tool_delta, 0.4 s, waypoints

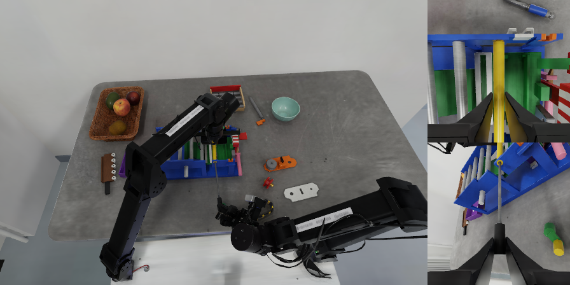R 13 734 265, -57 44 70, 65 76 4, 14. L -10 737 507, -2 97 24, 100 1 4, 13. Camera 865, -1 82 57, 100 1 0

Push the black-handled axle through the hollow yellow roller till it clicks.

R497502511500493501486 L500500500500500500487
